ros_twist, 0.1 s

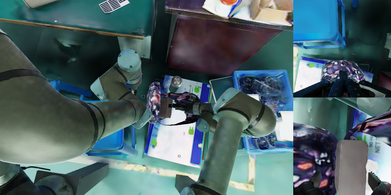R 510 -151 221, 6 78 -62, 4 -62 -78, 87. L 486 92 649, 0 0 -100, 99 11 0, 1. Camera 230 1 1530, 24 3 -97, 14 -99 1

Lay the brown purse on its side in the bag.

right_twist: {linear: {x: 0.013, y: -0.001, z: -0.008}, angular: {x: 0.06, y: 0.02, z: -0.05}}
right_gripper: {position: 0.087}
left_twist: {linear: {x: 0.000, y: 0.000, z: 0.000}, angular: {x: 0.00, y: 0.00, z: 0.00}}
left_gripper: {position: 0.000}
